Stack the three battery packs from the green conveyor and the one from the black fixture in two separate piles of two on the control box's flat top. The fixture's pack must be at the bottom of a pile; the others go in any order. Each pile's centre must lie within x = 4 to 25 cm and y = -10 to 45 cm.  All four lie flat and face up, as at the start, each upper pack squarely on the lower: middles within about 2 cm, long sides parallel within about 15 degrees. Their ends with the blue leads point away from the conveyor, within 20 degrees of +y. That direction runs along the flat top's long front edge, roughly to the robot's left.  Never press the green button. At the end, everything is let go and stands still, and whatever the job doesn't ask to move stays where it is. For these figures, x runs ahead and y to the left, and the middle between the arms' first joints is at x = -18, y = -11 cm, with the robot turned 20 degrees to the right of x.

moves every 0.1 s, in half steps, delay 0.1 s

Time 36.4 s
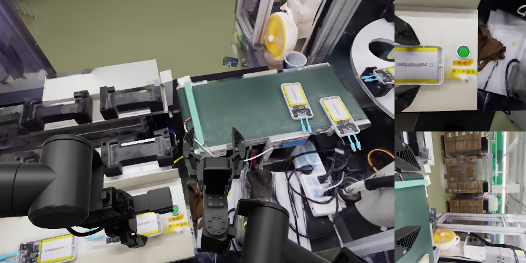C558 R513630334502514599600499498091e585645236 L466678284515599506520503402068e396569261

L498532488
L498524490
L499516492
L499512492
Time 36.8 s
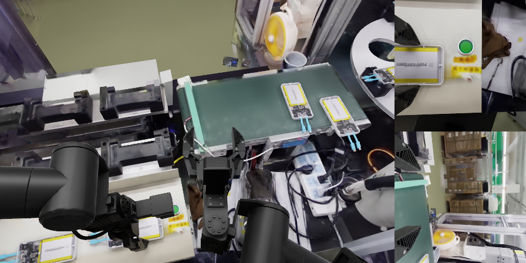C558 R513630334502514599600499498091e585645236 L466683283514599505520502402068e397571263

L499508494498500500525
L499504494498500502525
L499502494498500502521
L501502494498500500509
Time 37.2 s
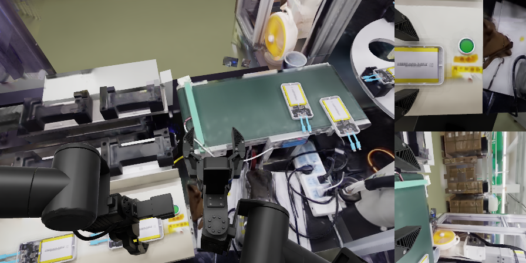C558 R513630334502514599600499499091e585645236 L466684283514599505520502402086e398571264

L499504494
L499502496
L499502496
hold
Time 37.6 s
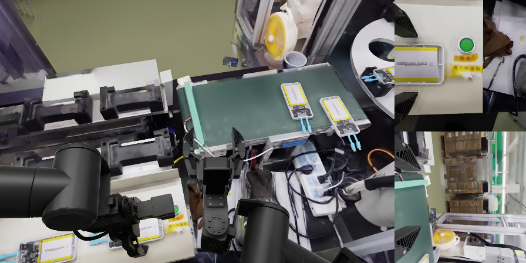C558 R513630334502514599600499499091e585645236 L466684283514599505520502402091e398571264

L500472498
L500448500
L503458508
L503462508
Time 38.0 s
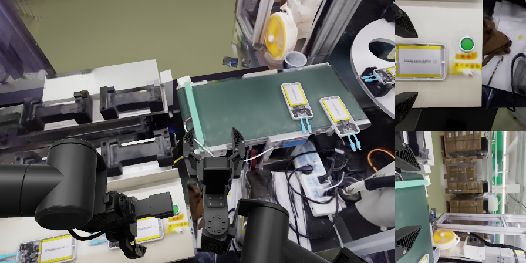C558 R513630334502514599600499499091e585645236 L466679282513599504520501402091e397569262

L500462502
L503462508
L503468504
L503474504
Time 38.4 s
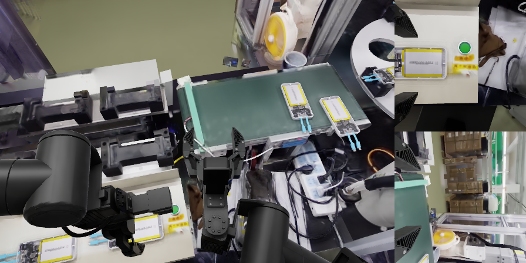C558 R513630334502514599600499499091e585645236 L466672282513599504520501402091e396567260

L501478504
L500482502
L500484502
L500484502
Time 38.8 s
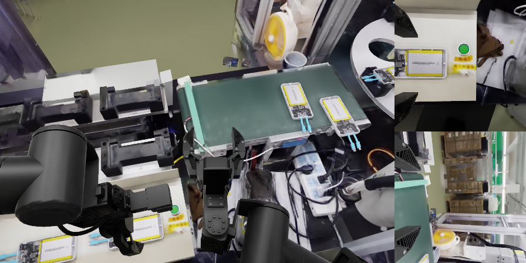C558 R513630334502514599600499499091e585645236 L466669282514599504520501402091e395566259

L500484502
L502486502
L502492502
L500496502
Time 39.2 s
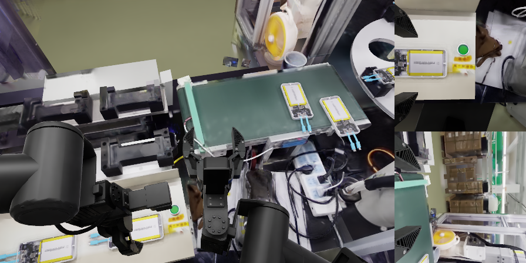C558 R513630334502514599600499499091e585645236 L466666282514599504521501402091e395565258

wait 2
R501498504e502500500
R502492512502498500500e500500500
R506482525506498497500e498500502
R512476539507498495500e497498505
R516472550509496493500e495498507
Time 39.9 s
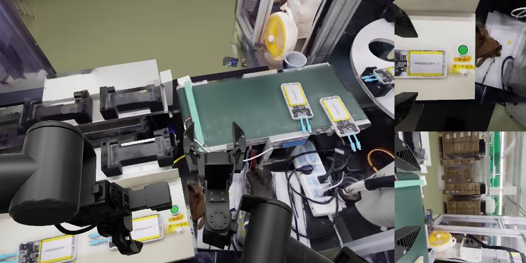C558 R513627337500511599600498501091e584645237 L466666282514599504520502402091e395565258

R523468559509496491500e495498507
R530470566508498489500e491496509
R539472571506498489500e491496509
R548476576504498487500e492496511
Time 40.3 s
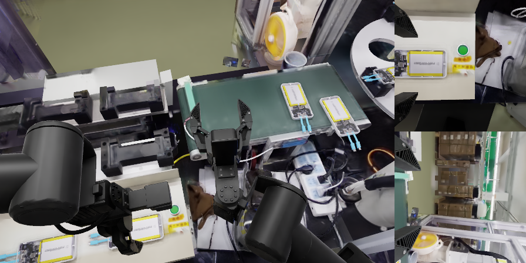C558 R517621349496505600599490504091e583644238 L466666282514599504520502402091e395565258

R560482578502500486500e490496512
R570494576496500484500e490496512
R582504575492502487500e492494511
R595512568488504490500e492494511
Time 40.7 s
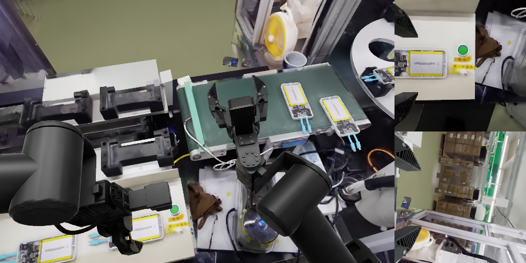C558 R529619364494506600598479507091e581643240 L466666282514599504520502402091e395565258

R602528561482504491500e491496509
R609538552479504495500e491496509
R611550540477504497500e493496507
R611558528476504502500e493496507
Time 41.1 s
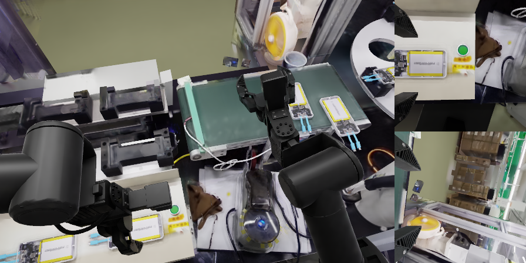C558 R549626376495520598596474510091e579643242 L466666282514599504520502402091e395565258

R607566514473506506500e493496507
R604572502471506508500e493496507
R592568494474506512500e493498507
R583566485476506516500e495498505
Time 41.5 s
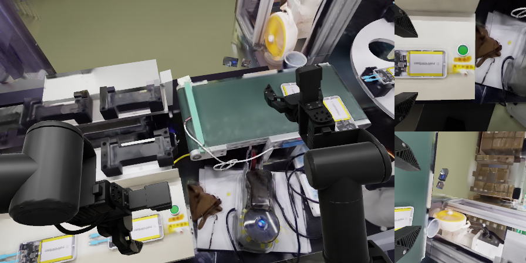C558 R569640378496539592597481512091e578642243 L466666282514599504520502402091e395565258

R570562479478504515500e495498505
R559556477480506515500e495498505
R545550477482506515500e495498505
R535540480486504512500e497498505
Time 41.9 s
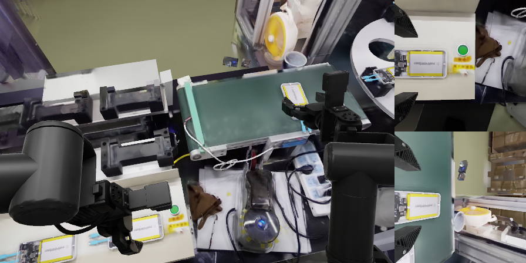C558 R582652373494553585599493511091e577642243 L466666282514599504520502402091e395565258

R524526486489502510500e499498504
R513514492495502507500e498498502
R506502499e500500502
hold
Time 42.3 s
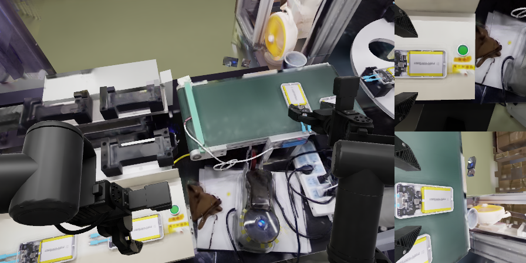C558 R587657370492557582600500510091e576642244 L466666282514599504520502402091e395565258

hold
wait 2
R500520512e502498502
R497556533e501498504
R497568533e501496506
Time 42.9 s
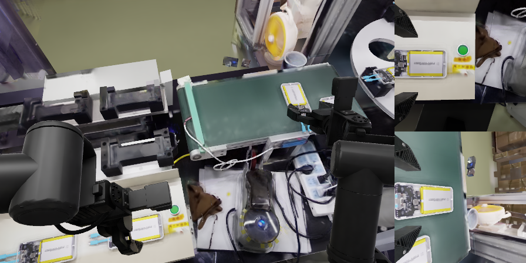C558 R586660373492557582600500510091e576642244 L466666282514599504520502402091e395565258

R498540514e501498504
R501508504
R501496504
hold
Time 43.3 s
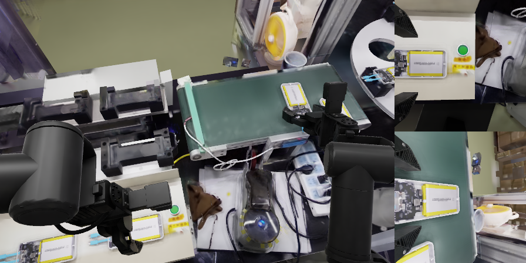C558 R586667375492557581600500510091e576642244 L466666282514599504520502402091e395565258

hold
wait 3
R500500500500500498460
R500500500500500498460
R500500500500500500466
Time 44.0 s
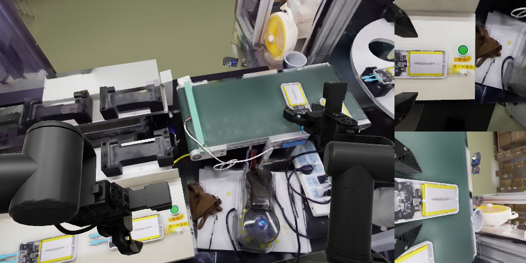C558 R586667376492557582600500510076e576641244 L466666282514599504520502402091e395565258

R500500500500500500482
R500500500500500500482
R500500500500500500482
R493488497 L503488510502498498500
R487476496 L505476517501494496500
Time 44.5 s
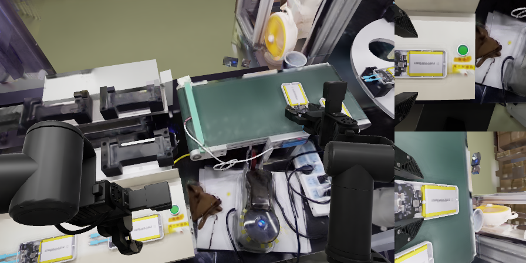C558 R586667376492558581600500510068e576641244 L466665282514599505520502402091e395565258

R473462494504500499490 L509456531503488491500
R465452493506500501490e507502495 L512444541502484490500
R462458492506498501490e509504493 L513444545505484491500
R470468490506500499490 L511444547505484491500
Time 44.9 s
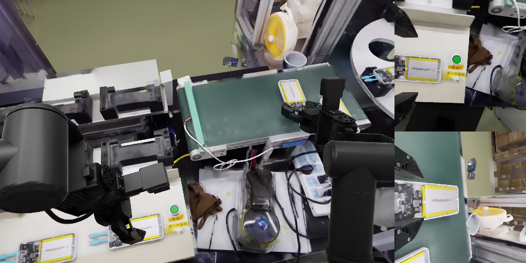C558 R581661374492556582600501509068e576642244 L468657288519598507529501404091e393564255

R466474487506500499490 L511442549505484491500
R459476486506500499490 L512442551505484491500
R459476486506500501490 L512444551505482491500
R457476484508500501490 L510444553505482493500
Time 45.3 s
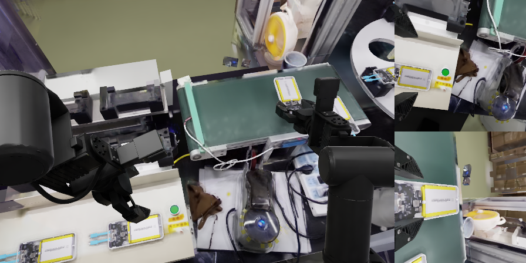C558 R575656371493554584600500508068e575643242 L471645297524596511540501408091e394560254

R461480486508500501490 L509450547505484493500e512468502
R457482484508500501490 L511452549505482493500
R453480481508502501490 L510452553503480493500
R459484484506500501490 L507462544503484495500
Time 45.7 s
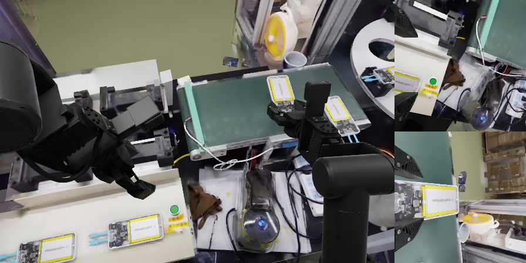C558 R567652368494549587600500507068e574645238 L473635306527595517551501414091e396554255

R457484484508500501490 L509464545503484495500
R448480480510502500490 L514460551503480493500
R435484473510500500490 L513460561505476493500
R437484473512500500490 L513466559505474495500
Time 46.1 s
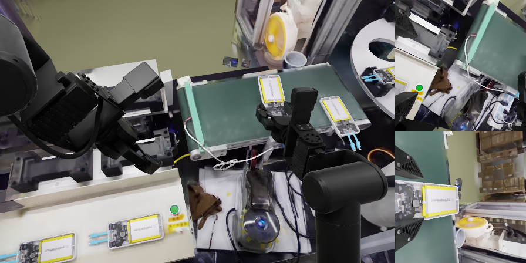C558 R558649364496544589600500505068e573647233 L476627316529593523562500422091e400549257

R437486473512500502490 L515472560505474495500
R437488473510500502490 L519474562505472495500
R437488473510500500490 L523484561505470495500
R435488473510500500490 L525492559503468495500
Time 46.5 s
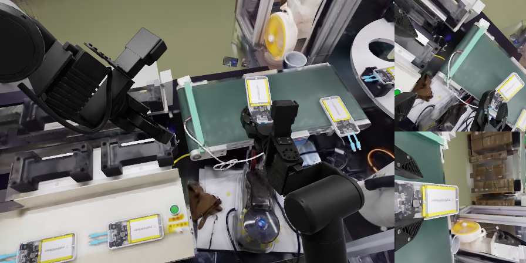C558 R546647359497537593600500504068e571650227 L480620328527590533576501435091e405543260

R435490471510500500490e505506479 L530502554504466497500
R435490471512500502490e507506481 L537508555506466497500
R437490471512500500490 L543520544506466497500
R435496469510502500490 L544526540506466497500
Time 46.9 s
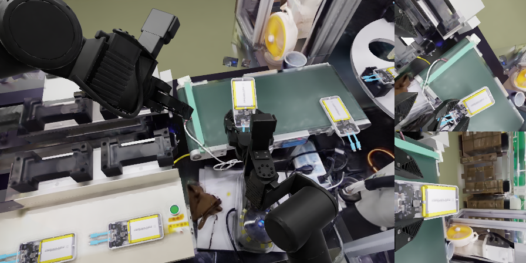C558 R534644354498529596600500502068e571651223 L488619340521588543590500456091e413539266

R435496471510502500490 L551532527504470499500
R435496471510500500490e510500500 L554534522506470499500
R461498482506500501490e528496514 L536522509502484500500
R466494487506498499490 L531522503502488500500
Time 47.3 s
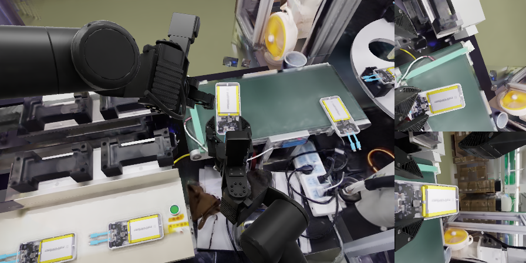C558 R523644349500523597600500500068e569652221 L497624346512585551597500477091e423539273

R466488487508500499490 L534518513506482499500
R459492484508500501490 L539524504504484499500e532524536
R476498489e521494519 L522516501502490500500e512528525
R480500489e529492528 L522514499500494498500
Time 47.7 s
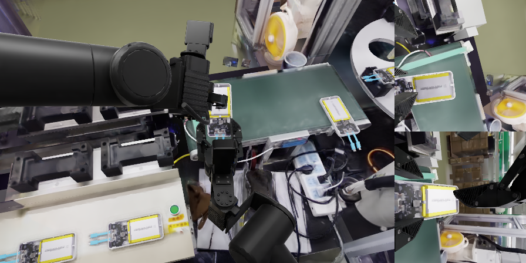C558 R517643346500519598600500500068e570652222 L503627348506584555599500488091e429540278

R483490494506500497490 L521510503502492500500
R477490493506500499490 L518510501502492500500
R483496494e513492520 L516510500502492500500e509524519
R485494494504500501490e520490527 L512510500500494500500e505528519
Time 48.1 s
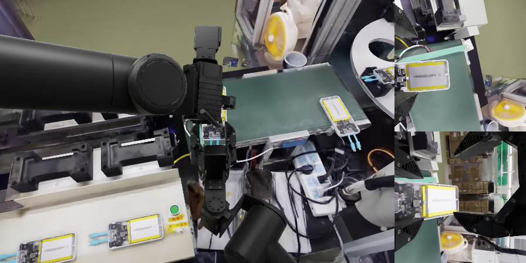C558 R513644344501517598600500499068e573651225 L507628349503583556600500494091e432543281

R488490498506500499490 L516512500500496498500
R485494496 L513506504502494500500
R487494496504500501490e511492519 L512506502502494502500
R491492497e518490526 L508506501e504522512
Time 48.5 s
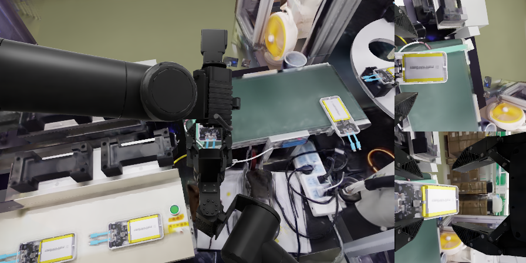C558 R511643343501515599600500499068e575650228 L509630349501582557600500497091e433546284

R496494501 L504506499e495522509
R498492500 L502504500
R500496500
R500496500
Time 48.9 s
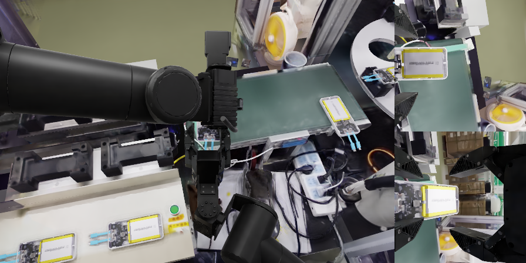C558 R510643343501514599600500499068e577648231 L511630349501582557600500498091e434549285

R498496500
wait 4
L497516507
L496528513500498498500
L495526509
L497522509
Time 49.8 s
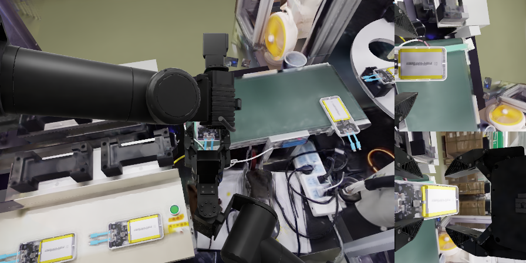C558 R510642343501514599600500499068e576648231 L510633351501582557600499499091e434551286

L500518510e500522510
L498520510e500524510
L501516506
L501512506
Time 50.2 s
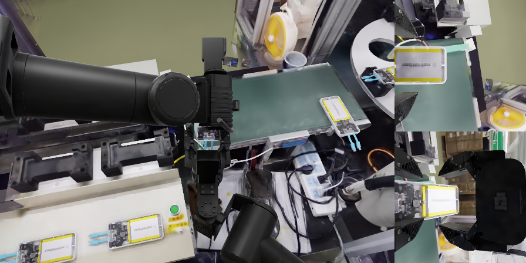C558 R510642343501514599600500499068e576648231 L509637353501582557600500500091e434554287

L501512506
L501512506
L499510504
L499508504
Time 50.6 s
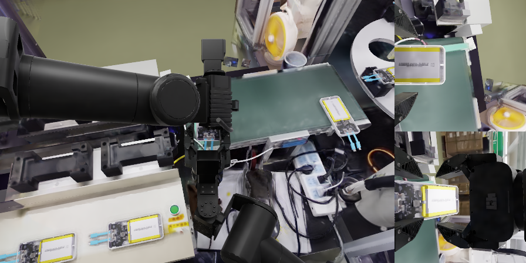C558 R510642343501514599600500499068e576648231 L510639354501582557600499500091e435555288

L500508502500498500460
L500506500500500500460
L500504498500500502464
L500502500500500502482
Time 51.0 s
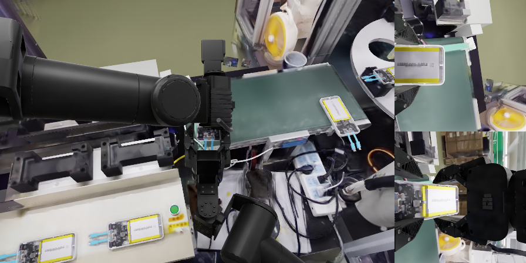C558 R510642343501514599600500499068e576648231 L510639354501582557600499500068e435556288

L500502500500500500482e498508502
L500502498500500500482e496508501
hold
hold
